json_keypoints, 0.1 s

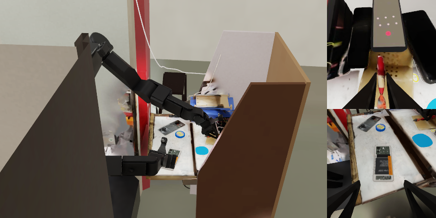R 409 -190 89, 16 75 -64, 98 -21 -1, 90. L 671 49 67, 64 -1 -77, -3 -100 -1, 19. Camera 533 -1490 1285, -8 82 -56, 100 10 0
{"right": {"points": [390.2, -279.8, 166.1, 355.5, -178.2, 89.5, 462.6, -201.1, 88.9]}, "left": {"points": [595.1, 50.8, 160.1, 670.7, 29.4, 67.3, 672.1, 68.6, 67.6]}}

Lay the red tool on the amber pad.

{"right": {"points": [390.2, -279.7, 166.0, 355.1, -178.0, 89.4, 463.0, -201.1, 88.7]}, "left": {"points": [594.2, 43.8, 162.6, 669.7, 13.8, 70.4, 672.1, 66.6, 70.3]}}
